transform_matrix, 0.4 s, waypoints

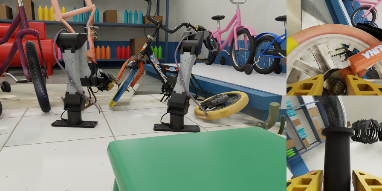R 521 -341 449, 73 35 59, -39 -49 78, 34. L 355 129 144, 81 -57 -15, -18 -48 86, 26. Camera -1040 -187 361, 97 10 -20, 10 -99 1
right matrix: -0.554 -0.394 0.733 0.521 0.803 -0.486 0.346 -0.341 0.220 0.780 0.586 0.449; gripper: 0.034
left matrix: 0.556 -0.184 0.810 0.355 0.667 -0.482 -0.568 0.129 0.495 0.857 -0.145 0.144; gripper: 0.026

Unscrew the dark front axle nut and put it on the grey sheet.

right matrix: -0.553 -0.359 0.752 0.528 0.799 -0.483 0.357 -0.340 0.235 0.799 0.554 0.432; gripper: 0.000
left matrix: 0.571 -0.183 0.801 0.353 0.659 -0.479 -0.580 0.126 0.490 0.858 -0.153 0.143; gripper: 0.027
